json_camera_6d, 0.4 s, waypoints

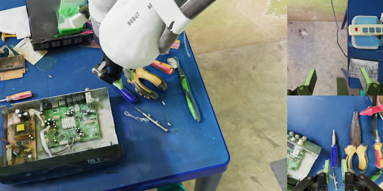R -47 -39 793, 3 54 84, 72 -59 36, 27. L -682 -68 419, -10 8 99, 96 -25 12, 87. Camera 709, -1 -53 -85
{"right": {"position": [-0.047, -0.039, 0.793], "rotation": [-0.688, -0.600, 0.408, 0.725, -0.589, 0.358], "gripper": 0.027}, "left": {"position": [-0.682, -0.068, 0.419], "rotation": [-0.261, -0.964, 0.056, 0.960, -0.253, 0.115], "gripper": 0.087}}

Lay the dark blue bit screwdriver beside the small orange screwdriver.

{"right": {"position": [-0.048, -0.029, 0.802], "rotation": [-0.678, -0.620, 0.395, 0.735, -0.577, 0.357], "gripper": 0.028}, "left": {"position": [-0.682, -0.068, 0.419], "rotation": [-0.261, -0.964, 0.056, 0.960, -0.253, 0.115], "gripper": 0.087}}
